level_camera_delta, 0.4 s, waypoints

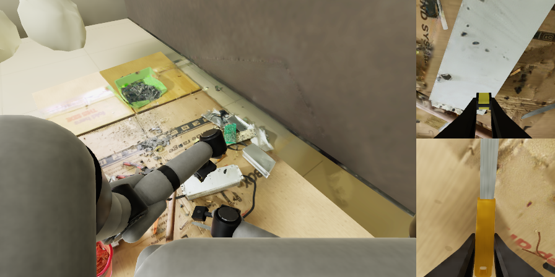R 55 715 251, -2 100 0, 30 1 95, 19. L -27 644 422, 1 100 -1, 67 -2 -75, 14. Base. Camera 735, 0 72 70, 100 0 0

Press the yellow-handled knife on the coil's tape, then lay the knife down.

R505502501500501498481 L504511506501501501496 B500500500
